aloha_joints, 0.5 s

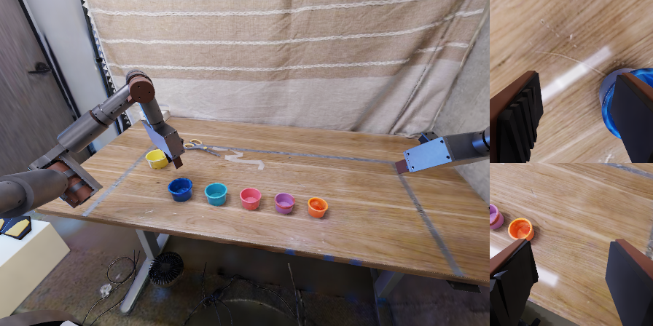R joints -30 78 85 -107 33 123 6, 668 -180 248, 54 34 -77, 54 -84 0, 42. L joints -137 -48 116 -100 -59 111 -17, 674 477 99, 15 -9 -98, -45 -89 1, 40. Torso joints 455. Base. Head 20 36. Camera 144 26 558, 76 28 -58, 34 -94 0
[-2.382, -0.836, 2.031, -1.753, -1.030, 1.937, -0.294, 0.56, -0.520, 1.363, 1.476, -1.865, 0.574, 2.143, 0.096, 0.58, 0.455, 0.000, 0.000, 0.000, 0.350, 0.620]

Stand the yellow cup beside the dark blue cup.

[-2.476, -0.831, 1.995, -1.330, -0.813, 1.853, -0.587, 0.55, -0.520, 1.363, 1.476, -1.865, 0.574, 2.143, 0.096, 0.57, 0.455, 0.000, 0.000, 0.000, 0.350, 0.620]
